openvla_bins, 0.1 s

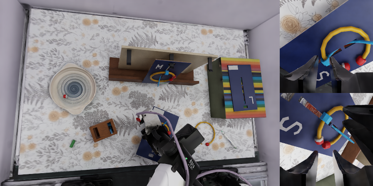R 116 218 600, -52 -42 74, -25 -76 -61, 21. L 58 176 603, -28 -12 95, 82 -54 17, 17. Camera 702, 19 -12 -97

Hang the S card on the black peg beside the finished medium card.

128 128 128 128 128 128 57 128 128 128 128 128 128 47
